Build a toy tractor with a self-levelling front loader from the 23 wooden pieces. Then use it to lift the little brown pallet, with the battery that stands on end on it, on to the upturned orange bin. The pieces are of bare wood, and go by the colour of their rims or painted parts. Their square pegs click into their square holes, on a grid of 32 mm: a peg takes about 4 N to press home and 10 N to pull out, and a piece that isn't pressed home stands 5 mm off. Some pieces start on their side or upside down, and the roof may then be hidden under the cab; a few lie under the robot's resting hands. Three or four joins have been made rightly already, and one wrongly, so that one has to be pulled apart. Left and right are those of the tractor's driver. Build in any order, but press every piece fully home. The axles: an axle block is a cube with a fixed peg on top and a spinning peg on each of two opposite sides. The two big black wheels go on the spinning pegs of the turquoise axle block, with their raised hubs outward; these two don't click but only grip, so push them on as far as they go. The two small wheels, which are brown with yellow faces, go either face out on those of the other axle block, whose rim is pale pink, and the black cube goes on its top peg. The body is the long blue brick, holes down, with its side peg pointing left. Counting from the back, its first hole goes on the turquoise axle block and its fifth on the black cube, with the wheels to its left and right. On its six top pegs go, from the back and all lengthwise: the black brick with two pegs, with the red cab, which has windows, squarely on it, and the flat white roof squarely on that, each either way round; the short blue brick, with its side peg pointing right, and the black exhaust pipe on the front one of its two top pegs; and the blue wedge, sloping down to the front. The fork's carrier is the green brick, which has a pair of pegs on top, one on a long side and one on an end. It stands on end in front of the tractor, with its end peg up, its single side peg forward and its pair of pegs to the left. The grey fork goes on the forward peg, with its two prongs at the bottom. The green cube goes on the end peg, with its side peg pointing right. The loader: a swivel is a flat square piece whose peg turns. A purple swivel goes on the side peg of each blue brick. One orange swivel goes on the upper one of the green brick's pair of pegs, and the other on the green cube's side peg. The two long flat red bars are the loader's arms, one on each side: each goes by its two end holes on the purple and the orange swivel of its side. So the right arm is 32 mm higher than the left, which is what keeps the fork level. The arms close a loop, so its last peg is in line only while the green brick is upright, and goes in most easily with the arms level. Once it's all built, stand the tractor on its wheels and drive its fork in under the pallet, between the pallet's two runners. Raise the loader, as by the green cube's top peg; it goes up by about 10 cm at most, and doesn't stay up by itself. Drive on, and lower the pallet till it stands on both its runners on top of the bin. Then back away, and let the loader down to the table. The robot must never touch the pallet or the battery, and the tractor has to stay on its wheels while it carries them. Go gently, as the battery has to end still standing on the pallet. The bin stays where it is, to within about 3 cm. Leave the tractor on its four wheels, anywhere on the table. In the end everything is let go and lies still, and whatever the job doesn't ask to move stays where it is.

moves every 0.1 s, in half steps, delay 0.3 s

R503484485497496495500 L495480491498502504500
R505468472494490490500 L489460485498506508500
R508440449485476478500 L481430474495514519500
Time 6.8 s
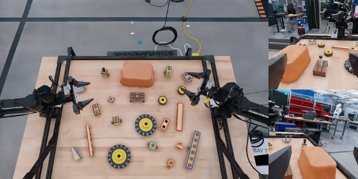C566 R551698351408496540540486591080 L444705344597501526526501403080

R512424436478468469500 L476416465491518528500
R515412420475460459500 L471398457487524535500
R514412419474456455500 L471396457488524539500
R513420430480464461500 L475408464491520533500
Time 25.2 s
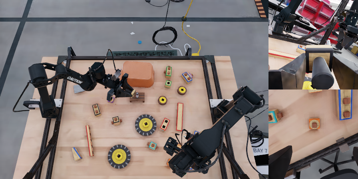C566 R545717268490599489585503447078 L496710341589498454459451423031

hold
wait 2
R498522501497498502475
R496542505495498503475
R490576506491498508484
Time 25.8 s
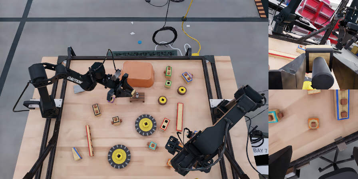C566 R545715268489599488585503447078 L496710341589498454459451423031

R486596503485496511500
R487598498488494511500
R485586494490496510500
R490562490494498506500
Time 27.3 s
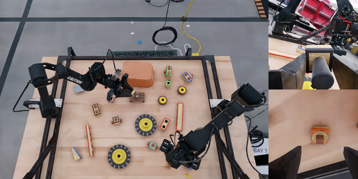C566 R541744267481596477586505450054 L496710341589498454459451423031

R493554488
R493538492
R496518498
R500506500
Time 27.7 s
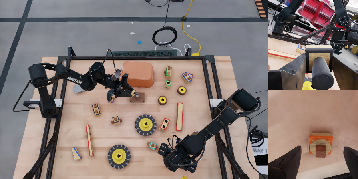C566 R540754264480595476586505450054 L496710341589498454459451423031

hold
hold
hold
hold
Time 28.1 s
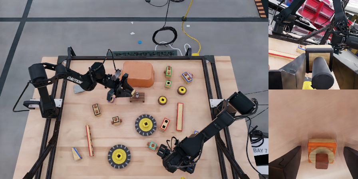C566 R539758263480595476586505450054 L496710341589498454459451423031

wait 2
R500500500500500500460
R500500500500500500460
R500500500500500500460
R500500500500500500470
R500500500500500500470
R500500500500500500470
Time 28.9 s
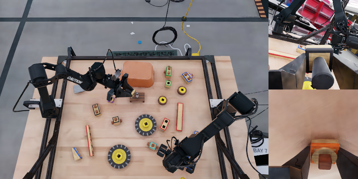C566 R539758263480595477586505450031 L496710341589498454459451423031

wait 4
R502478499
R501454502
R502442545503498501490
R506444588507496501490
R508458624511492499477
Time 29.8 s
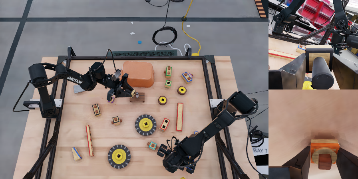C566 R539755263480595477586505450031 L496710341589498454459451423031

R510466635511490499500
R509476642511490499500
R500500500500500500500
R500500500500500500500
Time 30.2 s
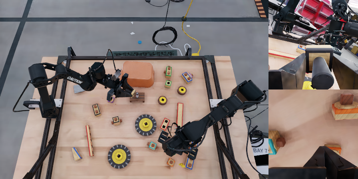C566 R540745282481596481588508453000 L496710341589498454459451423031

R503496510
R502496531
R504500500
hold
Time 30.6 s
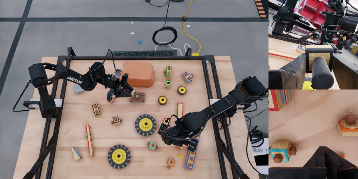C566 R540743290482597481589508454000 L496710341589498454459451423031

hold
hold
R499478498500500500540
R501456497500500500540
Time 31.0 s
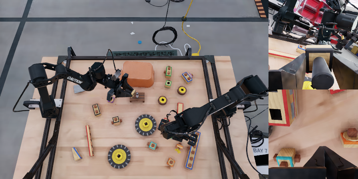C566 R541742292482597483589508455000 L496710341589498454459451423031

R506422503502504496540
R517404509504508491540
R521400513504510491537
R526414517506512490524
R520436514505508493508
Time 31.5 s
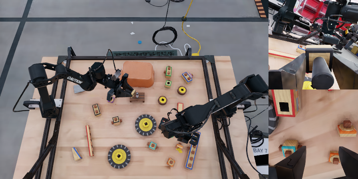C566 R541732292484597483589507454049 L496710341589498454459451423031

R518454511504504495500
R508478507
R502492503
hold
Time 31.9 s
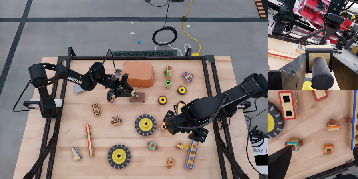C566 R546716296489599488586503449079 L496710341589498454459451423031

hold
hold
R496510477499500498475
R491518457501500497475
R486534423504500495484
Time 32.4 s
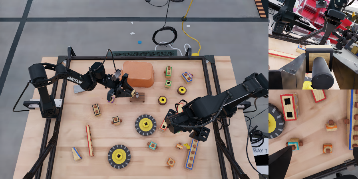C566 R546714296489599489586503449079 L496710341589498454459451423031

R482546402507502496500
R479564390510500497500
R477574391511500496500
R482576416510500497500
